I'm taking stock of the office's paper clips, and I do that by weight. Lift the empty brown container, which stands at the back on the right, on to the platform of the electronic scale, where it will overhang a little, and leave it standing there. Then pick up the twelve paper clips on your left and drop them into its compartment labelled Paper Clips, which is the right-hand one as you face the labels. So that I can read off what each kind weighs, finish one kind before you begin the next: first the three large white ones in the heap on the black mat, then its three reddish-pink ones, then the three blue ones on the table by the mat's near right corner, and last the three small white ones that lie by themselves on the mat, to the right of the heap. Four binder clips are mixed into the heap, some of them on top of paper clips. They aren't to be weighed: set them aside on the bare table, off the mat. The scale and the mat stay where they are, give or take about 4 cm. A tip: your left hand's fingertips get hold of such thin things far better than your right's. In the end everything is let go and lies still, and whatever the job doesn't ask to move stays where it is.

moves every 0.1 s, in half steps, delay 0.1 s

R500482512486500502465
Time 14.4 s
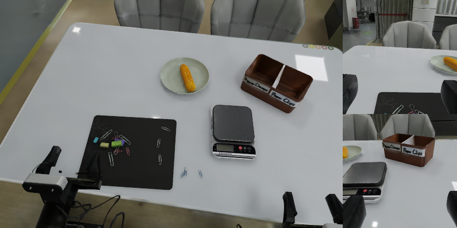C558 R584647279505519598600499495084 L442641306509503600600502491083

R500464526470500505465
R503436556457502507479
R506406582455506508500
R511404614457508507500
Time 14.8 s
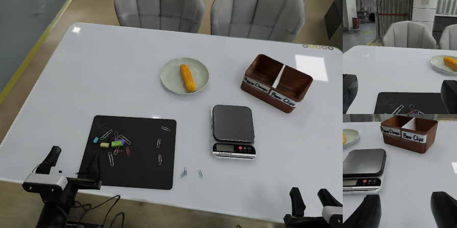C558 R584644283504538592600501495049 L442641306509503600600502491083

R517412633458512505500
R519428647464514502500
R522438652467516499500
R522450654475518498500
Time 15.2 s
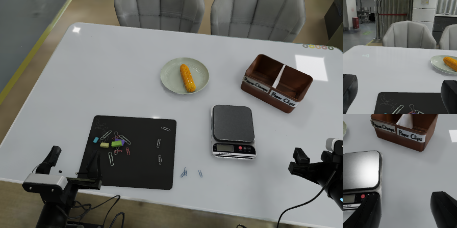C558 R586634304507561579599503489049 L442641306509503600600502491083

R524456652479518497500
R528458650485520494500
R529460647489522494500
R529464645495524493500
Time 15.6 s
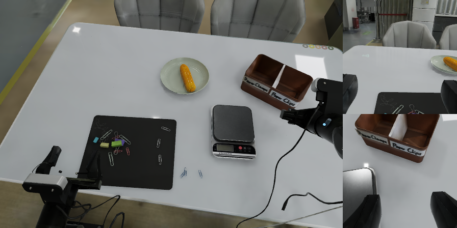C558 R588633330514574566598500479049 L442641306509503600600502491083

R530464643498526490500
R531478649502530489500
R534490650504532489500
R533504634507534491500
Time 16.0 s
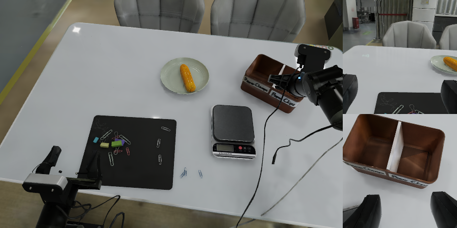C558 R590639358524578558594496467049 L442641306509503600600502491083

R532506616509534490500
R529500584510530490500
R525486561511524492500
R523450529513516492500
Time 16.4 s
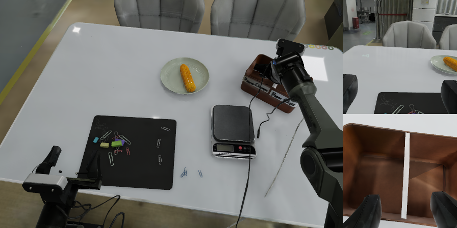C558 R592657378534579551588492454049 L442641306509503600600502491083

R521418506515512491500
R521394494515508491500
R523384492517508491500
R525386492517506491500
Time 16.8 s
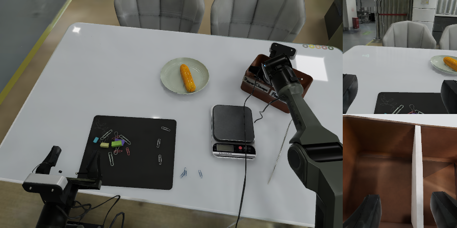C558 R591663382535580549587491451049 L442641306509503600600502491083

R523390490515506491500
R519400491515506493500
R513418494513504496500
R508450497508502499500
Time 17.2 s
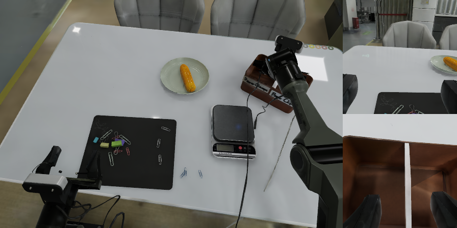C558 R593655381538577551586490449049 L442641306509503600600502491083

R504482499
hold
R502506500
R502504500
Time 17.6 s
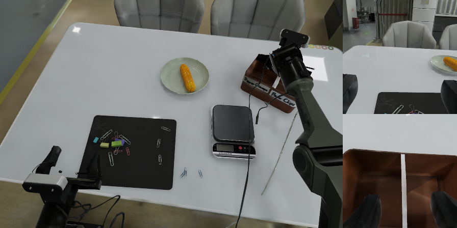C558 R594649381540575553585492448049 L442641306509503600600502491083

R500506500
R500504500
R500504500
R500504500
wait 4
R506514511
R514524522
R524540532502502500500
R529550540
R521552531
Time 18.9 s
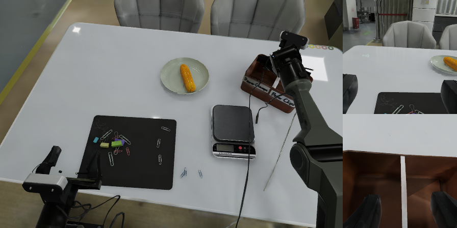C558 R596654384540575552585492448049 L442641306509503600600502491083

R512550520
R504538513
R502530512
R503522508
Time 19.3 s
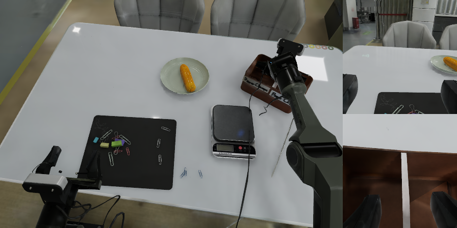C558 R598662386539576552585491448049 L442641306509503600600502491083

R505518505
R505508505504502497460
R503498506504502497460
R503494504504502499467
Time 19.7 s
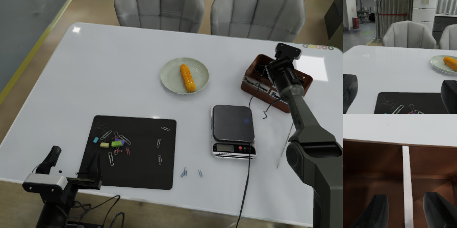C558 R599667387540576552585491448024 L442641306509503600600502491083

R501492504504502499487
R501492504502500500494
R501492504502500500494
R501492504502500500494
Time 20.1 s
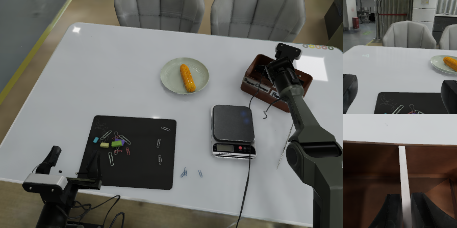C558 R599667387540576552585491448007 L442641306509503600600502491083

R500484502
R500474502
R498454500
R497434496
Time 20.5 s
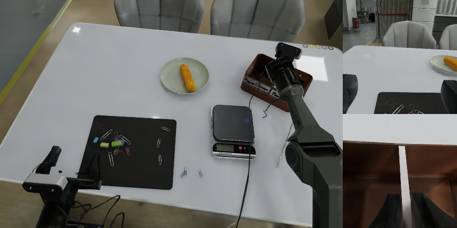C558 R599666387540575552584491447007 L442641306509503600600502491083

R492424491
R490422488
R487438486
R483454485
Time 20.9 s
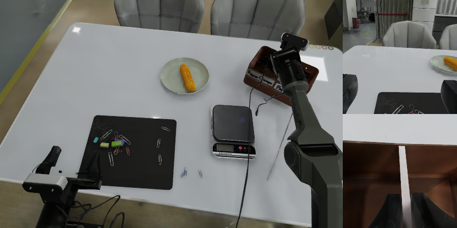C558 R599656387541575552584491446007 L442641306509503600600502491083

R484470491
R487474494
R489476498
R489478498
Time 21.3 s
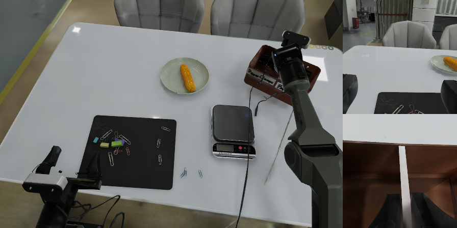C558 R599654385541576551584491446007 L442641306509503600600502491083

R490478500
R492478499
R494482499
R496484501
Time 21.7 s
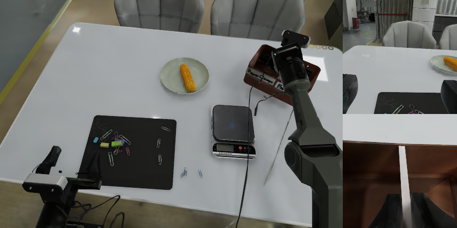C558 R598653385541576551584491447007 L442641306509503600600502491083

R496492501
hold
hold
hold
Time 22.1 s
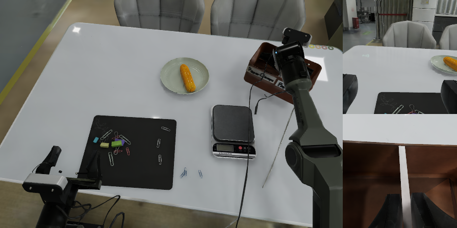C558 R598651385540575552584491447007 L442641306509503600600502491083

hold
hold
hold
hold
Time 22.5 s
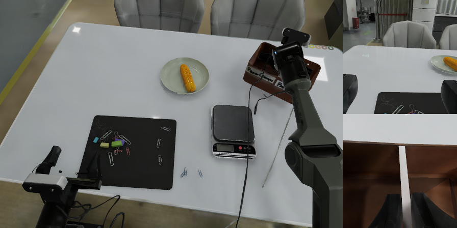C558 R597651385540575552585492447007 L442641306509503600600502491083

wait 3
R488492492504496499494
R477482484506490499494
R454486469506484499494
R438486458508478499494
R419496441504472499494
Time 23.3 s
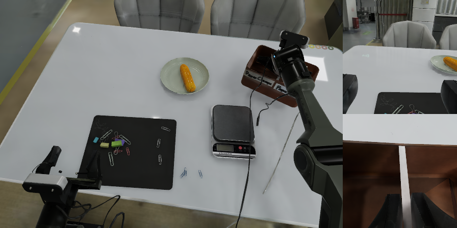C558 R593650381537575554588491452007 L442641306509503600600502491083

R409506430502468500494
R405508419500466498494
R406510413500466498494
R406510413500466498494
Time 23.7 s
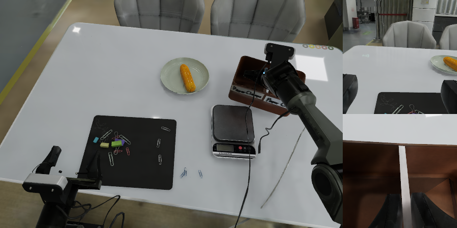C558 R578649368527575560595491469007 L442641306509503600600502491083

R405510417498466500494
R412514426498468500494
R420518433498470500494
R436528446496476499494
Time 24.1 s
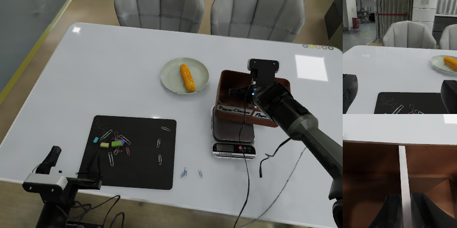C558 R563647354515574565599492487007 L442641306509503600600502491083

R448534456496480499494
R469540473495488497494
R481546485496494499494
R493540493
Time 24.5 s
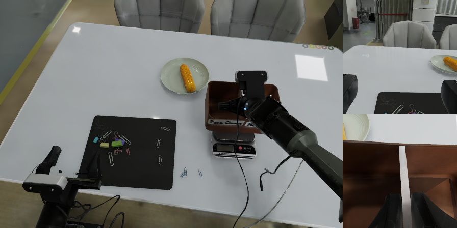C558 R555648347508574567600491498007 L442641306509503600600502491083

R497536496
R498530498494500499494
R498530498494500499494
R500530498494500499494
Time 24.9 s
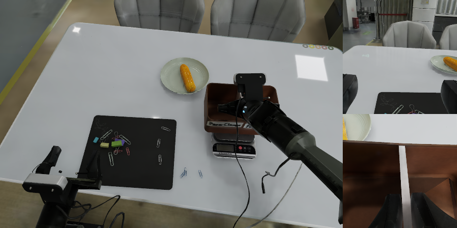C558 R555649346507573567600491499007 L442641306509503600600502491083

R500530498494500499494
R500526498494500499494
R500524500
R500518500
R500510500
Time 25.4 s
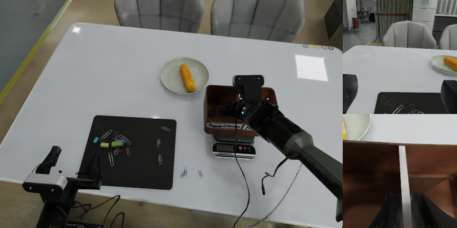C558 R555651346508575566600491499007 L442641306509503600600502491083

hold
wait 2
R500504498
R500510498
R502510498
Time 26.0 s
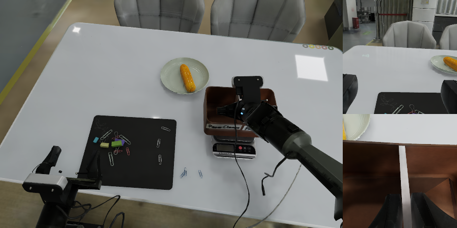C558 R554652346507575566600491499007 L442641306509503600600502491083

R502512500
R502514500
R502512502
R502514502
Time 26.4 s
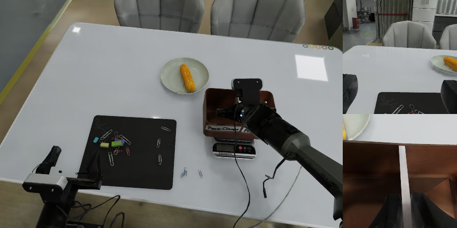C558 R554654346507575565600492499007 L442641306509503600600502491083

R502516502
R502514500
R504514499
R504514499
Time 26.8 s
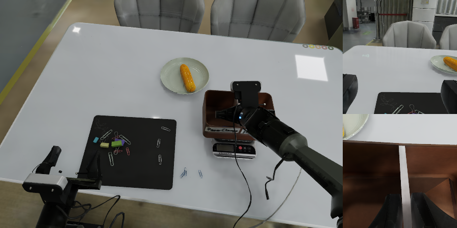C558 R554657346507575565600492499007 L442641306509503600600502491083

R502512500
R502514502
R504516499
R504518499
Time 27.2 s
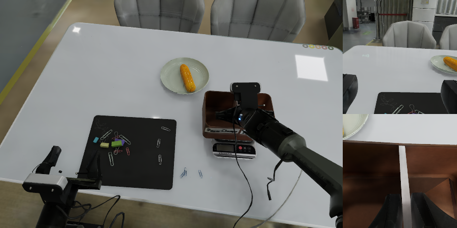C558 R554658346507574566600492499007 L442641306509503600600502491083

R504524497
R503530495
R500500500500500500494
hold
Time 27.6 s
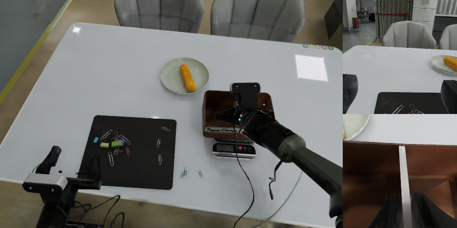C558 R554658347507573568600491500007 L442641306509503600600502491083

R500504500
R502504500
R502500500
R502498500
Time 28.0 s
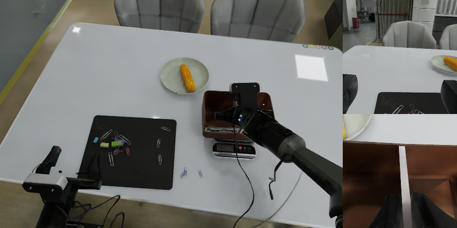C558 R554658347506573568600491501007 L442641306509503600600502491083

R502498500500502500530
R504498499500502500530
R504498499500502500521
R504498499
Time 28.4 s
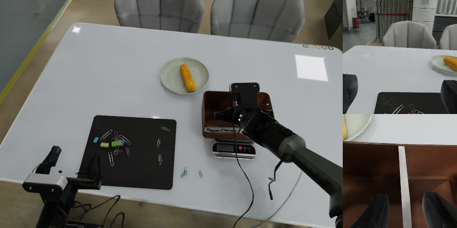C558 R554658347505573568600492501034 L442641306509503600600502491083

R506498499
R506500499
R504500499
R504486499
R504474499
R505450493
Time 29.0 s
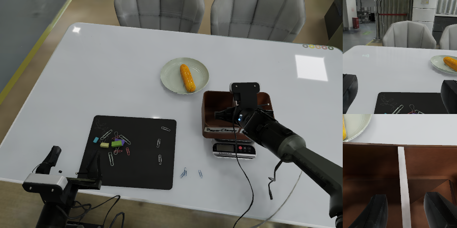C558 R554657347506573568600492500036 L442641306509503600600502491083

R504432487
R506428475
R508432464
R504460473
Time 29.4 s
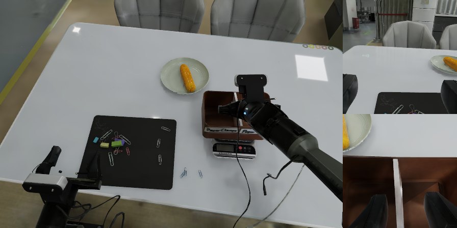C558 R555647345507573568600492499036 L442641306509503600600502491083

R498482486
R495498497
R494500499
R492500501
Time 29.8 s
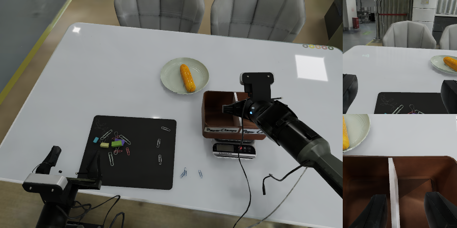C558 R556643342507573567600491499036 L442641306509503600600502491083

R492500501
R494500501
R496500501
hold
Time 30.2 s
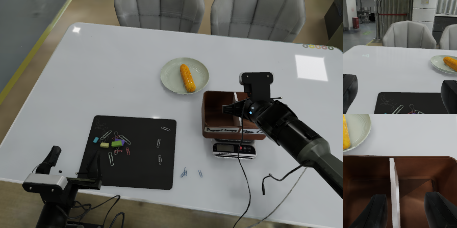C558 R556643342507574567600491499036 L442641306509503600600502491083

hold
hold
R519504481498500500500 L499508506485498492460
R538508459496500503500 L498518513469496483460
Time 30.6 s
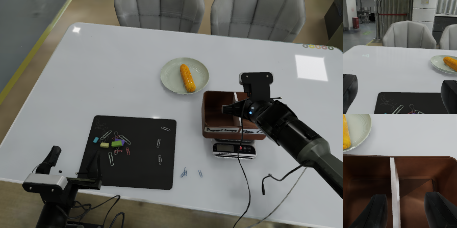C558 R556643342507574567600491500036 L442641306509503600600502491076

R566512422 L496532525444490469469
R588516396497502505500 L497538533429484455488
R591514379501504506500 L497542539422476448500
R586512374505504507500 L497544541420470449500
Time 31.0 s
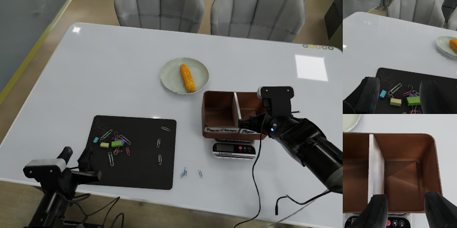C558 R567643328505574567600493500036 L441647309506532595599486499039

R577510371514506508500 L497546543420462449500
R571512370521506506500 L497546543421456453500
R563512370533510504500 L494548546422450457500
R557514369541512501500 L493550544424448460500
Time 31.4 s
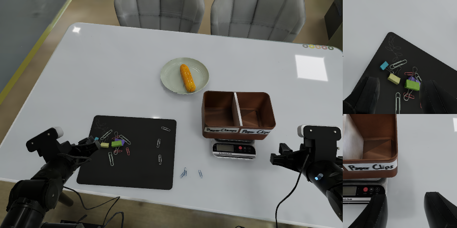C558 R581641305506567574600496496036 L440653316501569573589465531039

R546512387548514498500 L494550525423442464500
R536510405552514493500 L493550505419436467500
R522508439544512495500 L491550510420430471500
R515508467532510495500 L490544522423428477500
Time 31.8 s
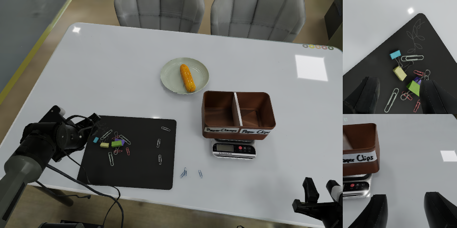C558 R589641283513541590599497487036 L439661324499592539566472570039

R505508491514506498500 L491550528434436483500
R499508504 L492554524445444487500
R494510511 L495552507464464492500
R494512513 L501544496477480496500
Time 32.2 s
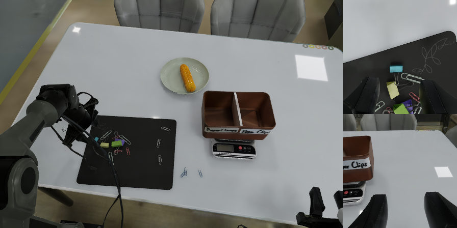C558 R591640279517530594598496483036 L436671334499599510538491592039

R496512513 L505522483485492496500
R496510513 L505502479491494497500
R497508509 L506488475491496497500
R499504504 L505486473491496497500
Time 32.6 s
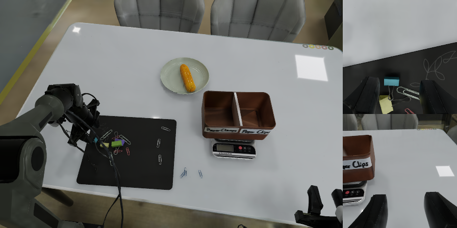C558 R590641281516531594599497484036 L436677336499600506533495594039

L507486470489496498500
L507486470489496498500
L505486473491496497500
L504490475491498497500
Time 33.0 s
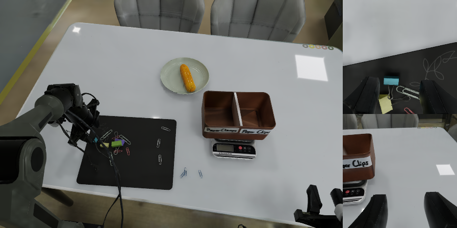C558 R590642281516532593599497484036 L436677335499600506532495595039

L503494481494500499500
L502500486
L501502492
L501502494
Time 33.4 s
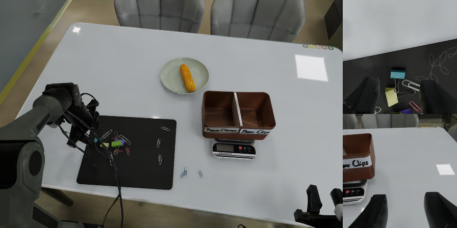C558 R590642281516532593599497484036 L436675333500600504531496595039

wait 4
L502506502498504500500
L505510503498508500500
L505512503498508500500
L507516505498512500500
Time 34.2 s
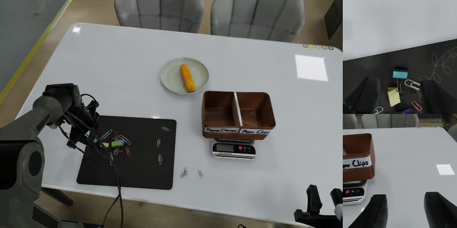C558 R590642281516532593599497484036 L436676333500600503532497595039

L509518507500514500500
L508518509500514500500
L505520507500510500500
L505522507502506500500
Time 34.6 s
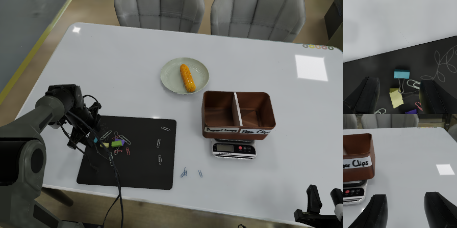C558 R590642281516532593599497484036 L437677332500600501537499593039

L505518507
L505520507
L505520507
L505518507
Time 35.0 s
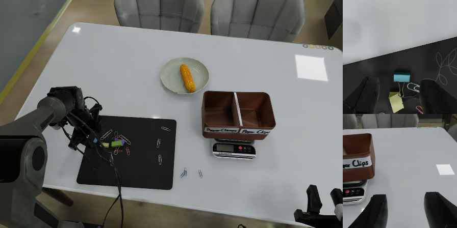C558 R590642281516532593599497484036 L437679332500600501537499593039

L503518508
L503520508
L503518506
L503520506
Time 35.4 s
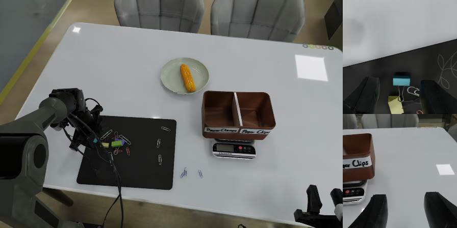C558 R590642281516532593599497484036 L437681332500600501537499593038

L503522506
L505518505
L505520505
L505520507
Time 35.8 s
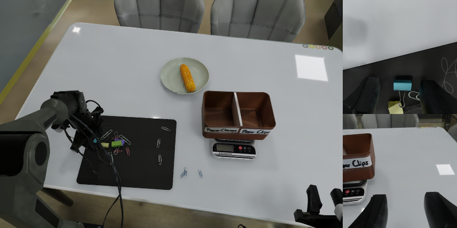C558 R590642281516532593599497484036 L437683332500600501537499593038

L503518508
L503518506
L503520506
L505518505
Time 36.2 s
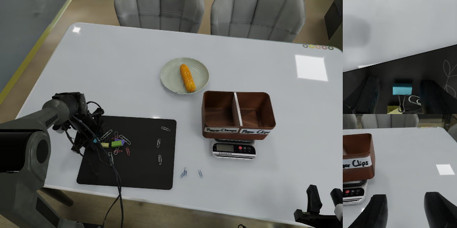C558 R590642281516532593599497484036 L437685332500600501537499593038

L503520506
L500500500500500500500
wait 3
L500500502
L500496502
L500496502500500500471
L500496502500500500471
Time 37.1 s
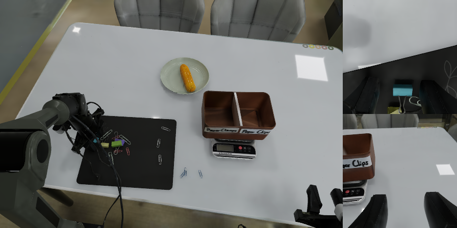C558 R590642281516532593599497484036 L437686332500600501537499593032

L500496502502500500485
L500496502502500500493
L500496502500500500493
L500498502500500500493
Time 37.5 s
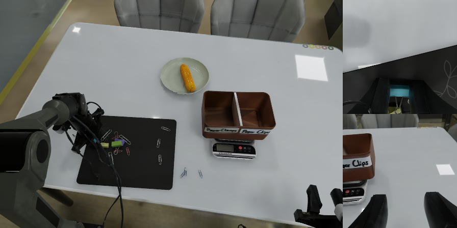C558 R590642281516532593599497484036 L437685332500600501537499593017

L500488502
L500478502
L500462502
L500452502
L498454502
